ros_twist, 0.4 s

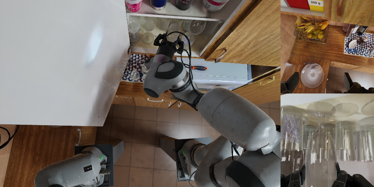R 596 -183 704, 87 -39 -30, 41 91 0, 56. L 345 526 760, 47 1 -88, 2 -100 0, 89. Camera 160 4 1496, 19 -1 -98, -6 -100 0

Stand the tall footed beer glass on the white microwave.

right_twist: {linear: {x: -0.127, y: 0.005, z: 0.003}, angular: {x: 0.00, y: 0.00, z: 0.11}}
right_gripper: {position: 0.016}
left_twist: {linear: {x: 0.000, y: 0.000, z: 0.000}, angular: {x: 0.00, y: 0.00, z: 0.00}}
left_gripper: {position: 0.089}
